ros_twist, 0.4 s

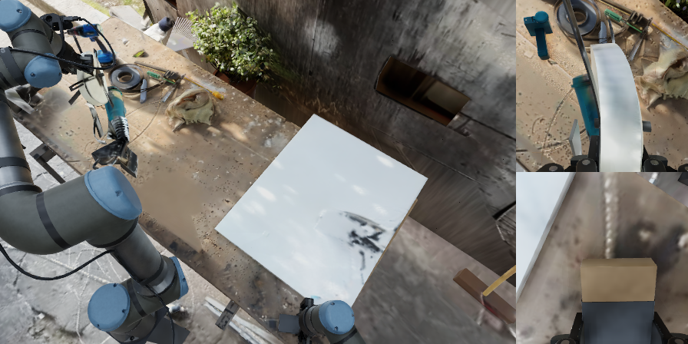R 257 -79 14, -7 16 -98, -91 -42 0, 52. L 484 845 419, 36 14 -92, 57 -81 10, 28. Camera 85 -30 1200, 42 26 -87, 53 -85 0

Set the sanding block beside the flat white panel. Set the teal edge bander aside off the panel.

right_twist: {linear: {x: 0.000, y: 0.000, z: 0.000}, angular: {x: 0.00, y: 0.00, z: 0.00}}
right_gripper: {position: 0.013}
left_twist: {linear: {x: -0.008, y: 0.141, z: -0.074}, angular: {x: 0.00, y: 0.01, z: 0.22}}
left_gripper: {position: 0.000}
